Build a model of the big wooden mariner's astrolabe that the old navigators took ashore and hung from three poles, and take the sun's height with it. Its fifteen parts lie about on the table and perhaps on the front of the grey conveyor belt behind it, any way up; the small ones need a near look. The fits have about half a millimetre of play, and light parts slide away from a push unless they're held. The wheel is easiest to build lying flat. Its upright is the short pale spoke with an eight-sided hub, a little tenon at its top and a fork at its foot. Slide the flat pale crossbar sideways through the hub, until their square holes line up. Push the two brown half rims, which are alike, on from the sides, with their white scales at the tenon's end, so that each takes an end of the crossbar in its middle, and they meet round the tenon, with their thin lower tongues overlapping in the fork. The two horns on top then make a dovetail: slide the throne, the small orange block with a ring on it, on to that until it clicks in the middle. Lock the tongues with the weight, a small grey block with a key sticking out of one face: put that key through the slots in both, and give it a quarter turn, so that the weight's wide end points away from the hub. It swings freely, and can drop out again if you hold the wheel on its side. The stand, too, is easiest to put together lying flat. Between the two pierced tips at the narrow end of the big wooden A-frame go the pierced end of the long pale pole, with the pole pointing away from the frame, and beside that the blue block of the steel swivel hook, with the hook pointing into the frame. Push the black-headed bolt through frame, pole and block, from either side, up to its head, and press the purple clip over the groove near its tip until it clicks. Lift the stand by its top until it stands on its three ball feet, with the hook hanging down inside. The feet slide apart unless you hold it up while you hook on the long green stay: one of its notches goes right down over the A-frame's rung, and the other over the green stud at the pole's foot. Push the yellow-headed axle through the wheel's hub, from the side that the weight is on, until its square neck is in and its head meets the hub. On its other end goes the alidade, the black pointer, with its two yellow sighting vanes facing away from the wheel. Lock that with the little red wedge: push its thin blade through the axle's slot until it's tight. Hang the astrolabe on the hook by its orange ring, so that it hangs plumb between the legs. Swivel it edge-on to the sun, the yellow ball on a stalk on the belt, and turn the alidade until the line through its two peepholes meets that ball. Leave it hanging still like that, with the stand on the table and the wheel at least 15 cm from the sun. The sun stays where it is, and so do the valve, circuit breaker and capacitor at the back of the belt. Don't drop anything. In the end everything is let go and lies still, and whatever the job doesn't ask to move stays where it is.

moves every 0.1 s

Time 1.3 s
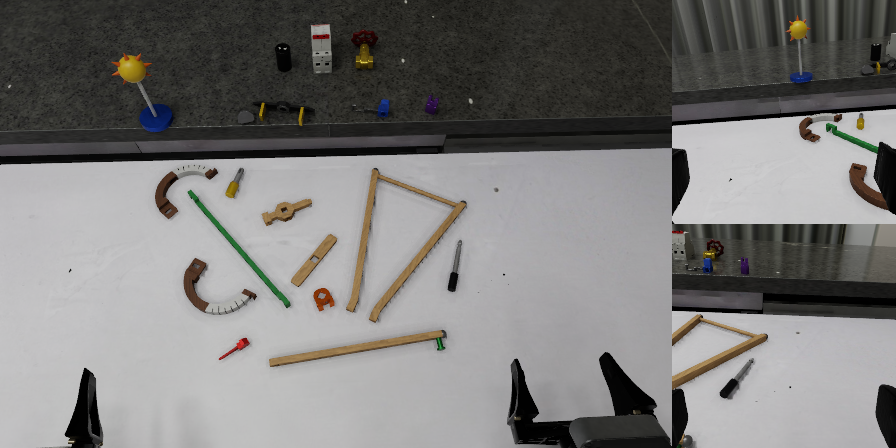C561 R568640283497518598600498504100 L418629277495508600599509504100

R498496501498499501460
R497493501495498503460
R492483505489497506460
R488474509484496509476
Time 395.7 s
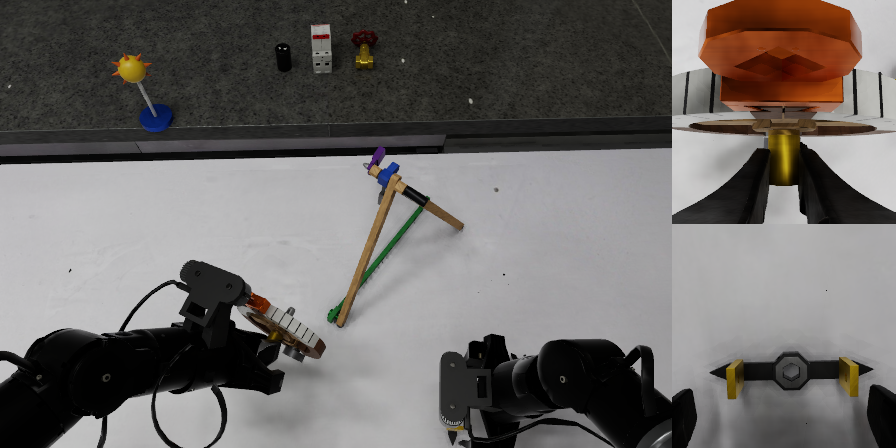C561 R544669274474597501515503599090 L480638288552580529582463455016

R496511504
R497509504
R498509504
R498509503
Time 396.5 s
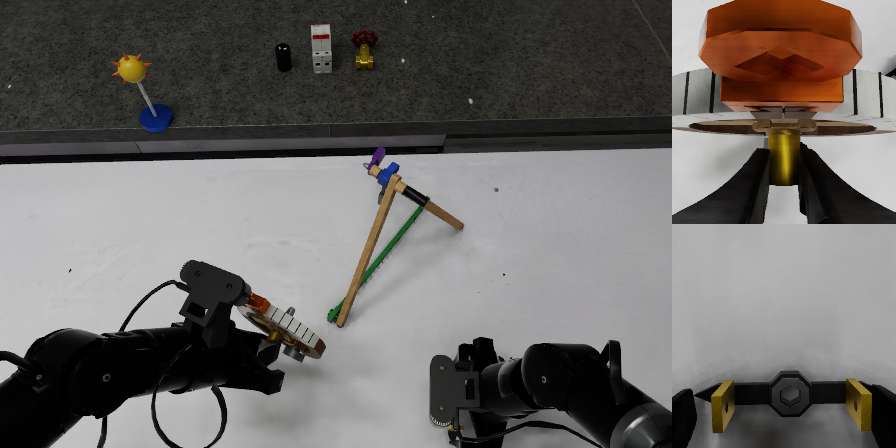C561 R542674275474597501515503599090 L480638288552580529582463455016

R500502503
R500500503
R500500502
R500500502
R501500502
R501500502502499500460
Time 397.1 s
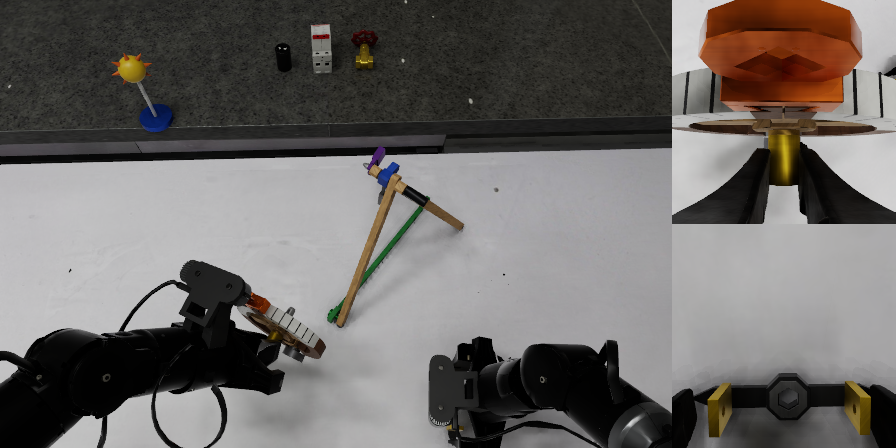C561 R542674275474597502515502599083 L480638288552580529582463455016

R501500501501499500460
R500499501501499500460
R500499501501500500460
R500500501501500500460
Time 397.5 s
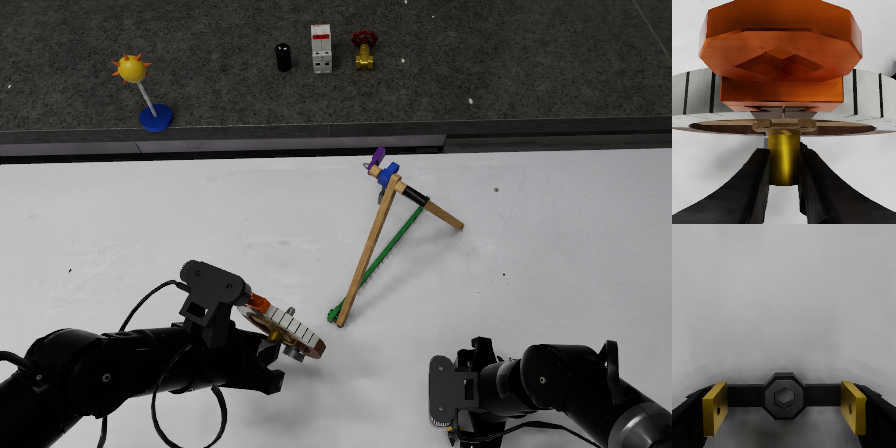C561 R542675275474597502514502599074 L480638288552580529582463455016

R500500501500500500460
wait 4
R500492500 L499501500501503501490
R500485500 L498503500501505502490
R498478500499504501490 L497505501503511503490
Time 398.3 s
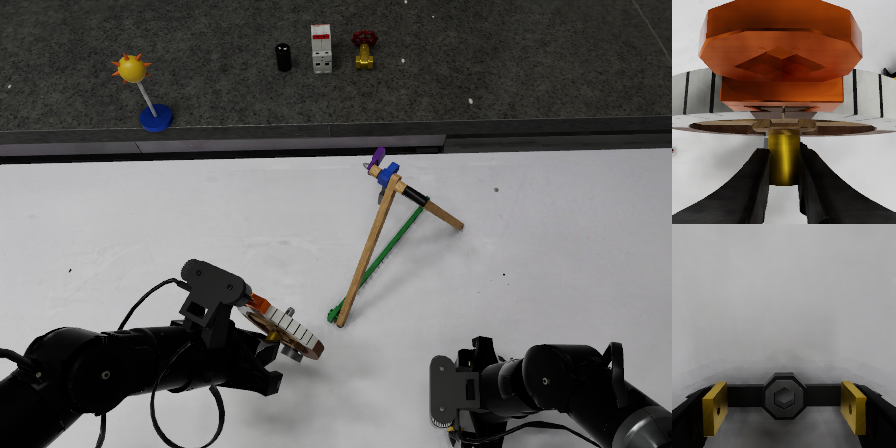C561 R542673275474596502514502599074 L479639288552581528580466451016

R495473500498508503490 L497506501504516504490
R491477500496514505490 L498506500505520504490
R488481501494519507490 L498506499505522504490
R486485502493522508490 L499505498505523502490
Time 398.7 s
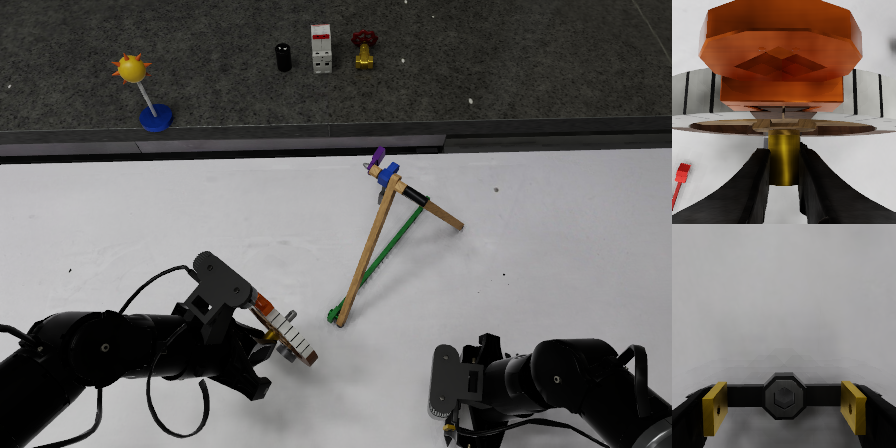C561 R540667275470595502527506596074 L478641289553582522569473433016

R483485503493523509490 L499504498505523501490
R482484503492523510490 L500503498505523500490
R482484503491523510490 L500502497505523499490
R481483503491523510490 L501500496506523497490
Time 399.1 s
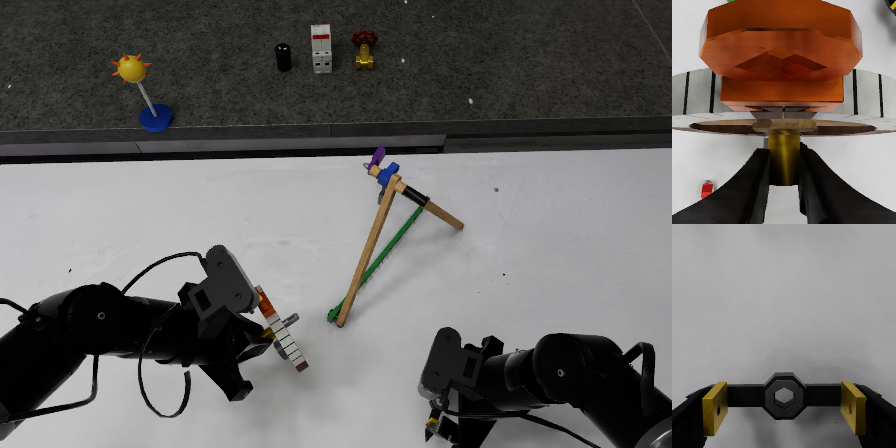C561 R535664275463593502548517586074 L477642291556581515550481416016

R481483504491523510490 L502499495506523496490
R481483504490523511490 L503498495506523494490
R481482504490522511490 L504497494506523493490
R481481504489522511490 L505495494506523492490
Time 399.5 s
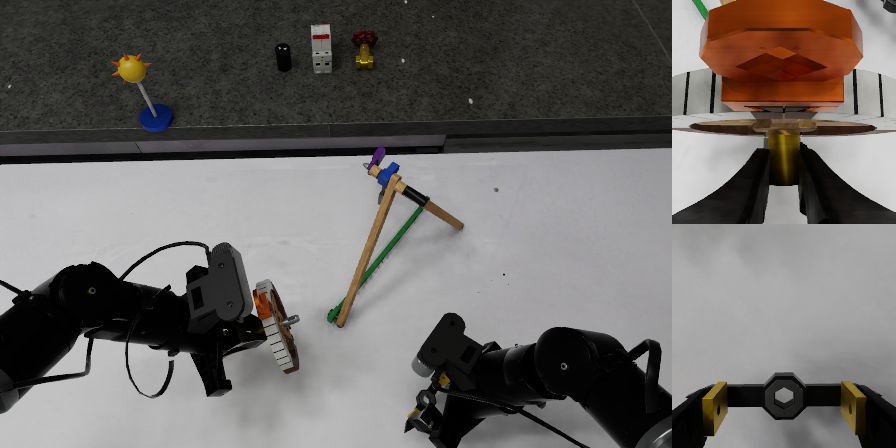C561 R530661275456590502564530570074 L476642293561578510528491404016

R480481505488522511490 L505493493506522491490
R480481505488522511490 L505492493505520491490
R480481505488522512490 L506492492505518491490
R481481505487521512490 L507492490502514492490
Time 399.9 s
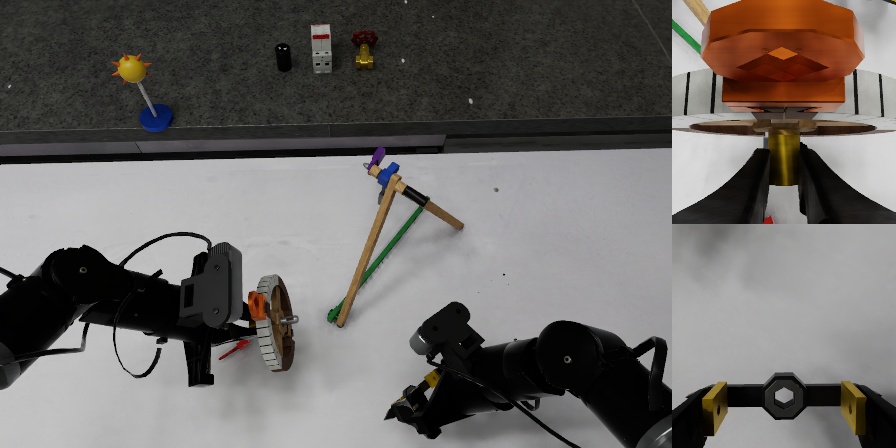C561 R526657276448586503575544550074 L476642295566575506508502400016

R480481506486521512490 L507492489499510492490
R480480507486521512490 L507492487496506493490
R480480507485521512490 L507493486495504494490
R481480507485520512490 L508493486494503494490
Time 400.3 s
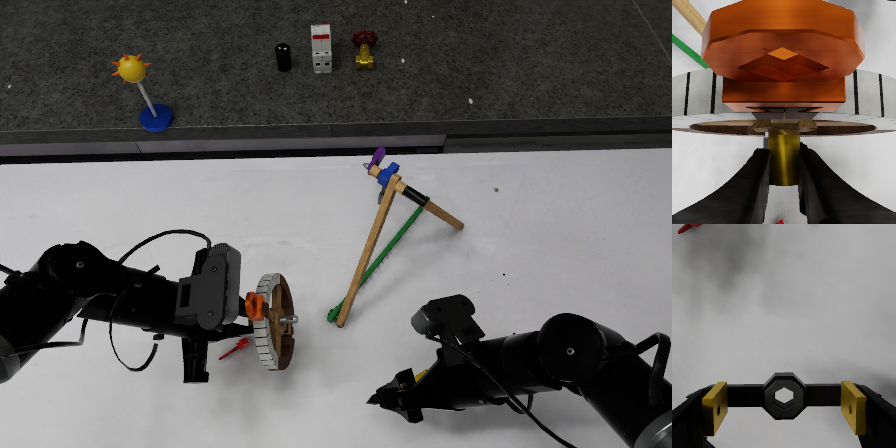C561 R521653277442581503579556526074 L476642296568574506503505400016

R481480507484520512490 L508494486494503495490
R481480507484520512490 L507494486494502495490
R481480508483519512490 L506495487495502496490
R481479508483519512490 L504497490496502497490
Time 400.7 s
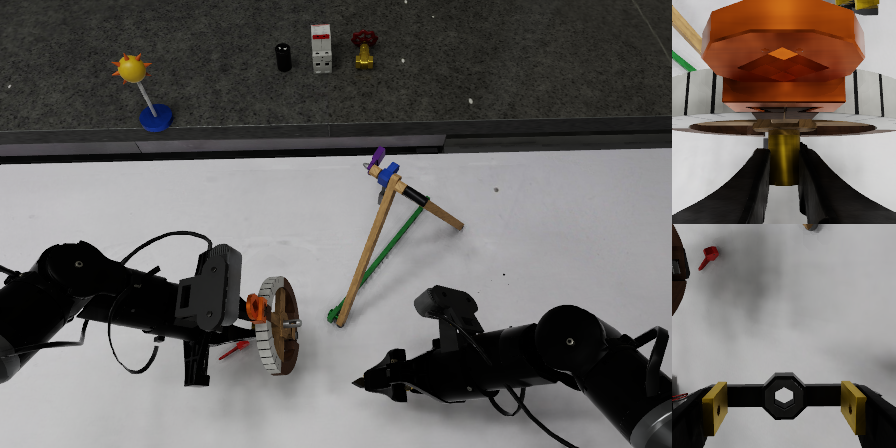C561 R517650279436577503577564500074 L477640294570571502502502400016

R481479508483519512490 L502498493497501498490
R482478508483518512490 L501499495
R482478508483518513490 L500500497
R482478508482517513490
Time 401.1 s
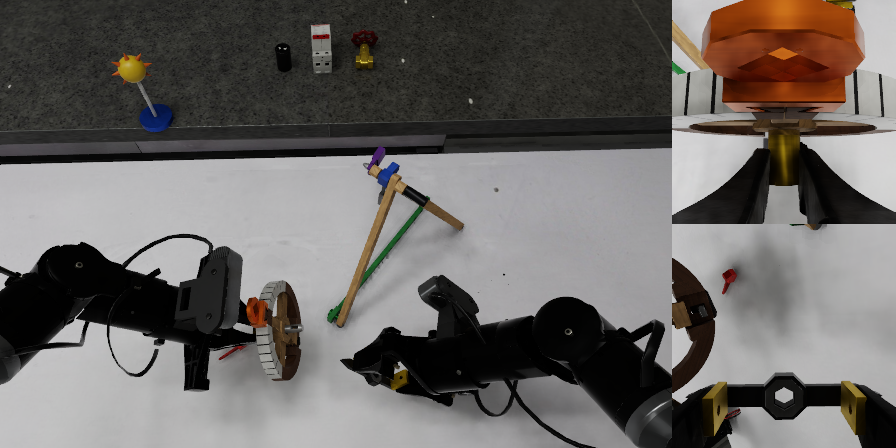C561 R513647281431572504569568474074 L478640292571570500501500400016

R482478509482517513490
R483478509482517513490
R483478509482516513490
R483478509481516513490
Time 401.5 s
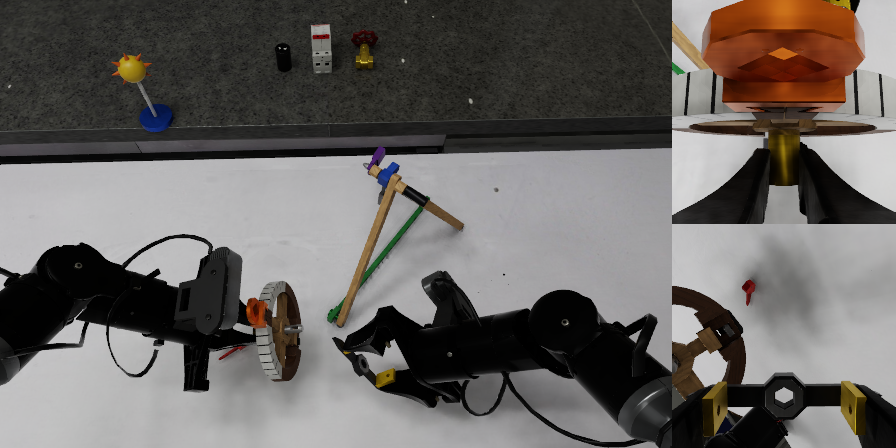C561 R509645283426567505556566449074 L478640292571570500501500400016

R483477509481515513490
R484477509481515513490
R484477509481515513490
R484478509480514513490
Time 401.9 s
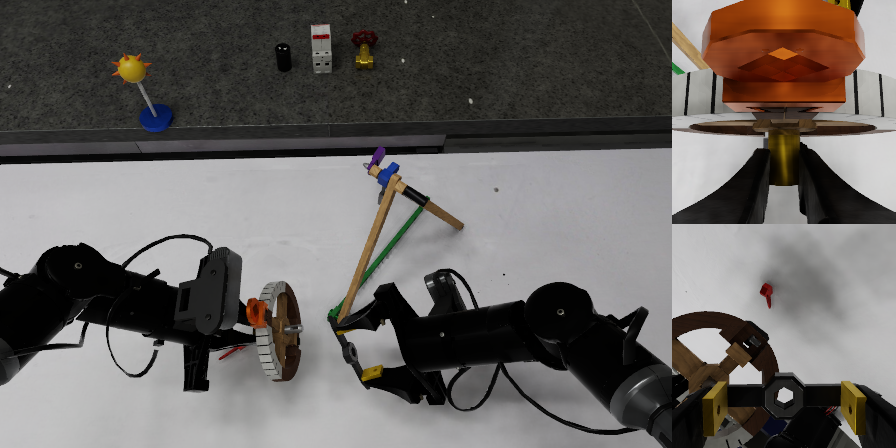C561 R506642286422562506540557428074 L478640292571570500501500400016

R484477509480514513490
R484477509480513513490
R484477508481513513490
R484478507481512513490
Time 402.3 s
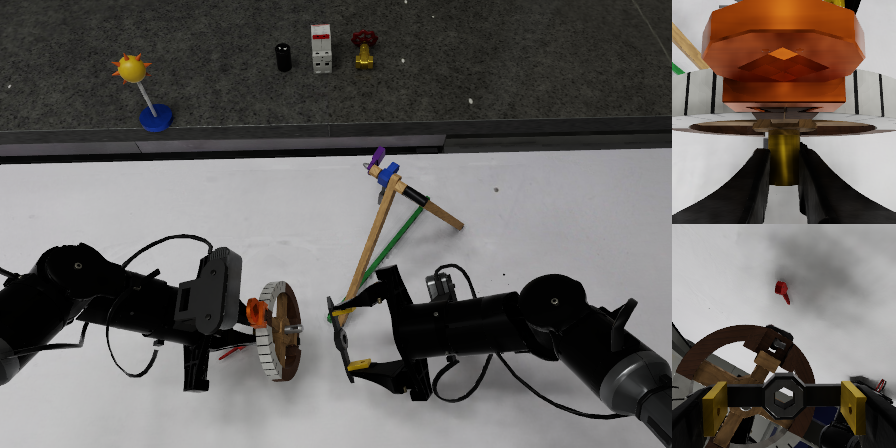C561 R503641289419558507522542412074 L478640292571570500501500400016

R485478507481511513490
R484480506483509512490
R483481504487507511490
R485481501491504510490
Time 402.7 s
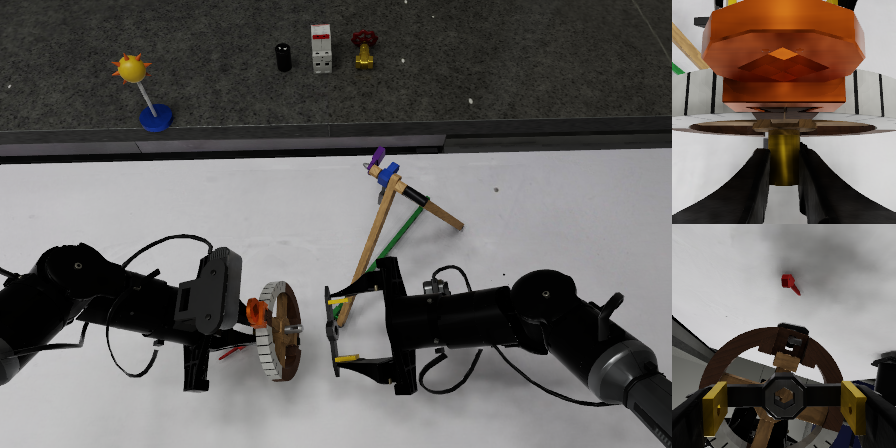C561 R500640291417555507509527404074 L478640292571570500501500400016

R485482500495502509490
R485483500498501508490
R484483500499500507490
R486483500499500506490
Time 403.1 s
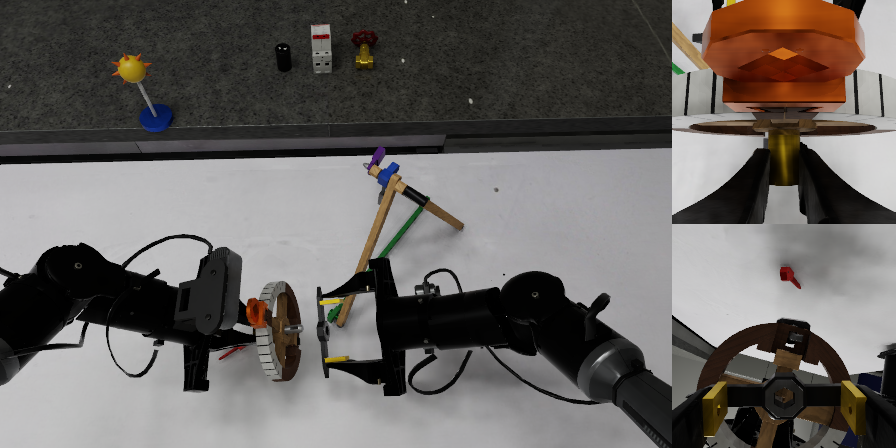C561 R498641291416554507507524403074 L478640292571570500501500400016

R489483500500500506490
R491482500500500506490
R492481500500499507490
R492481499500499507490
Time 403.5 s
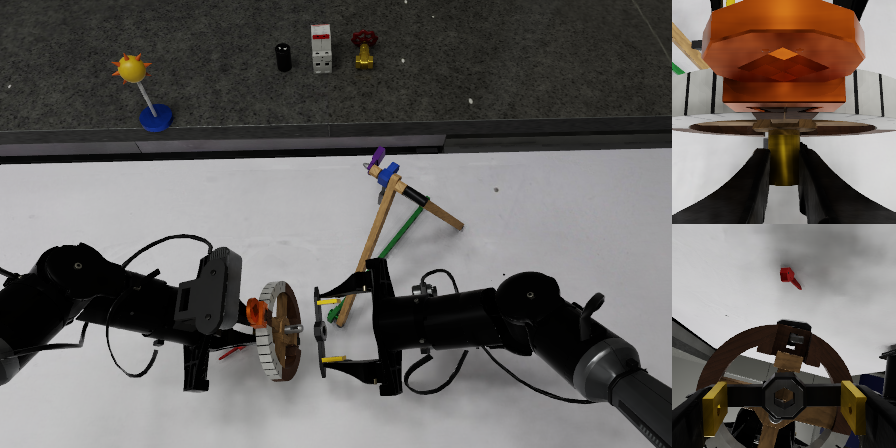C561 R497641291416554508506523403074 L478640292571570500501500400016

R493481499501499506490
R494484498501498505490
R496488497500498504490
R497491497500499503490
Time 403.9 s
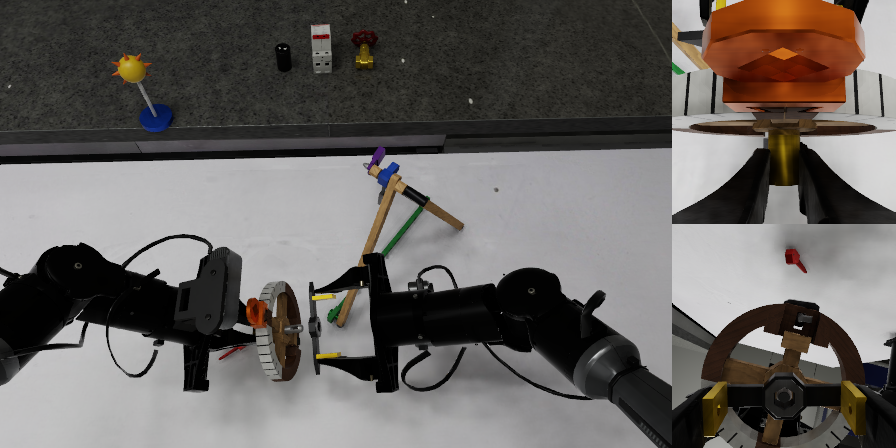C561 R495637291414550507506523403074 L478640292571570500501500400016

R499495498
R500497499
hold
hold
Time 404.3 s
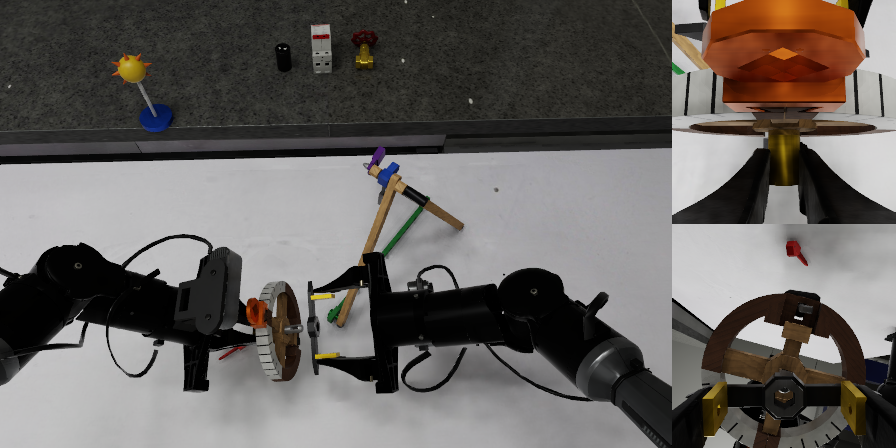C561 R495636291413549507506524403074 L478640292571570500501500400016

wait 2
R498502499
R497502499501500500490
R496503499
R497504500
R498505501
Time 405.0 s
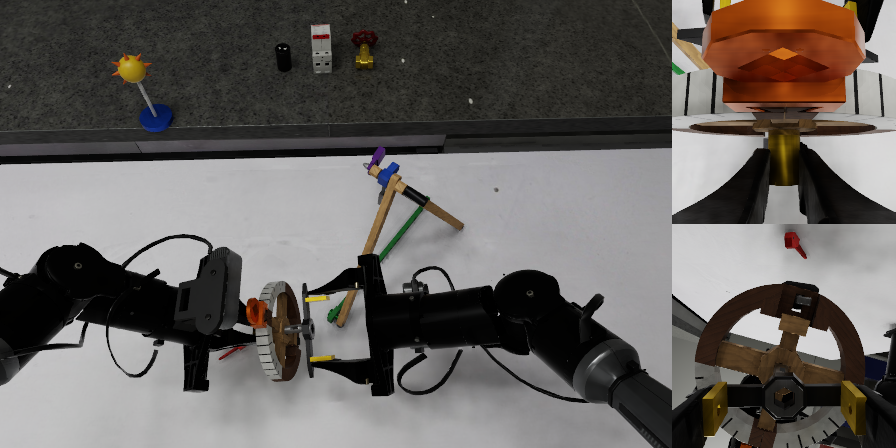C561 R493635290413548506506524403074 L478640292571570500501500400016

R500505501
R501505501
R502506502
R502506502
R502505502
R501505501
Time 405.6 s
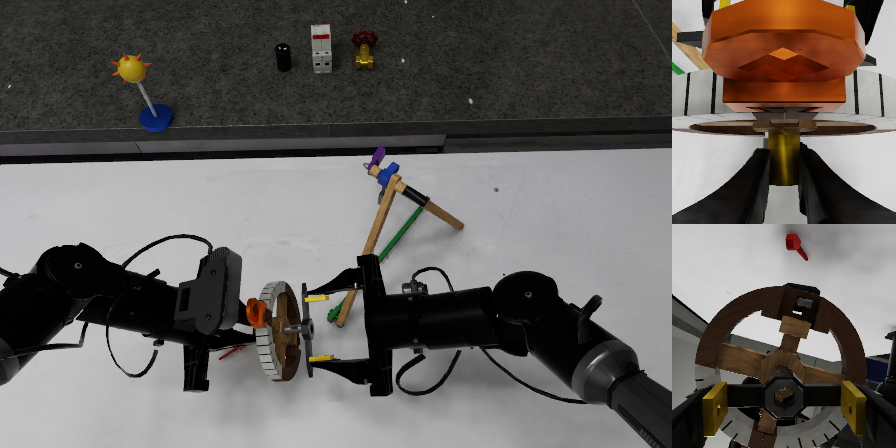C561 R493636290413549507506525403074 L478640292571570500501500400016

R501504501
R500502500
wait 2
R501501501
R501501502
R501501502
R501500502
R501500502
R501500502
R501500502
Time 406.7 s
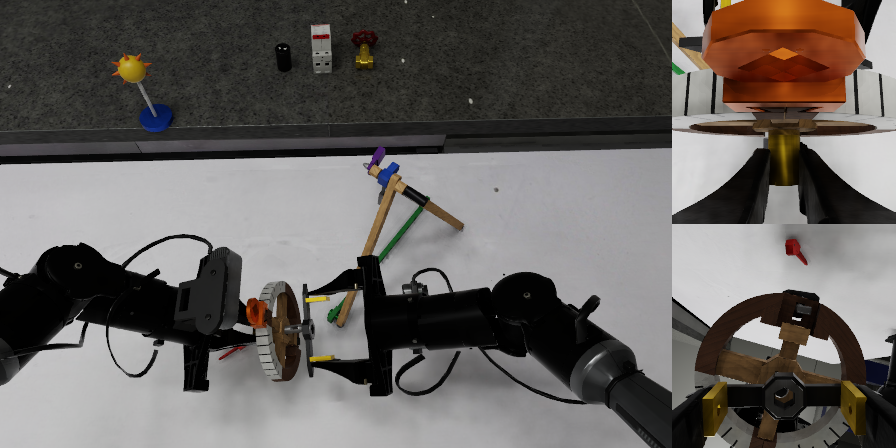C561 R494637291413549507506524403074 L478640292571570500501500400016

R501499502
hold
hold
hold
hold
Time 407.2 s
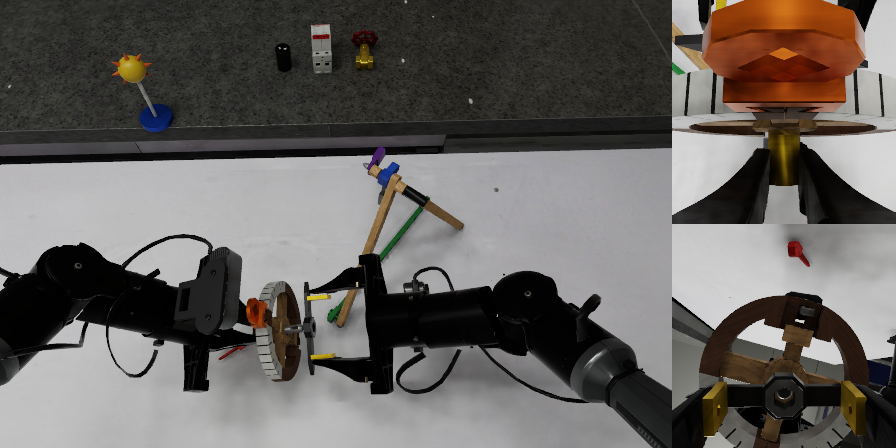C561 R494637291413549508505524403074 L478640292571570500501500400016

hold
hold
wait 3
R500500497
R499499495499500499490
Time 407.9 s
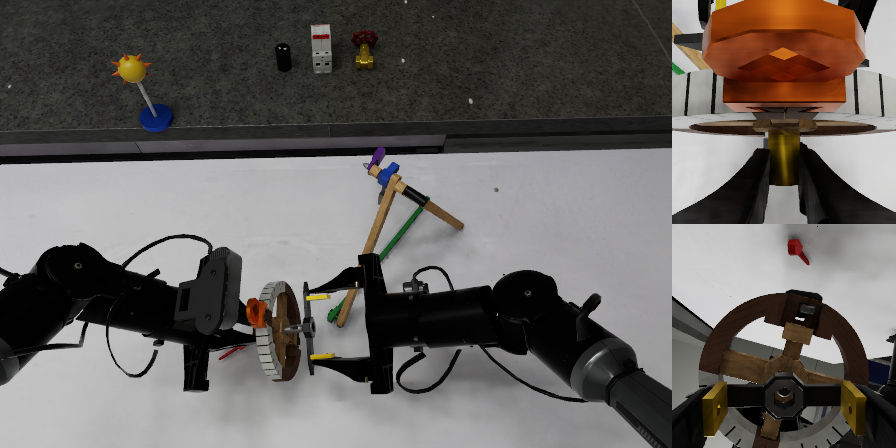C561 R494637291413549507506524403074 L478640292571570500501500400016

R499499495
R499499495
R499498496
R499498497
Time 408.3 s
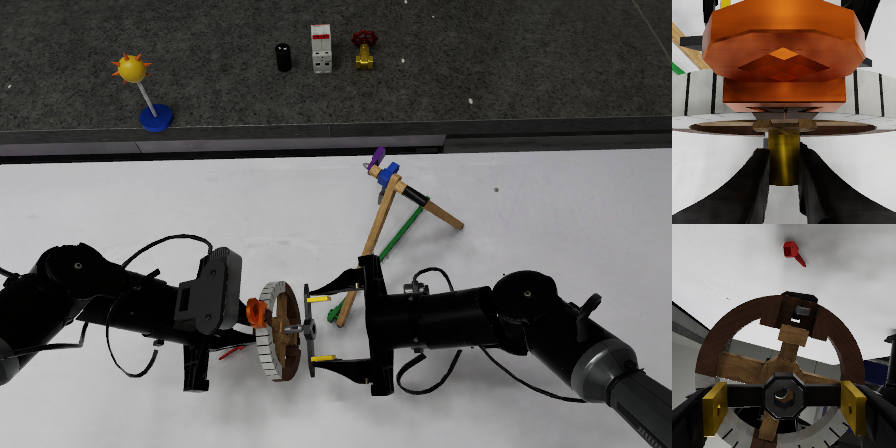C561 R494637290414550507506523403074 L478640292571570500501500400016

R499498497
R499499498
hold
hold
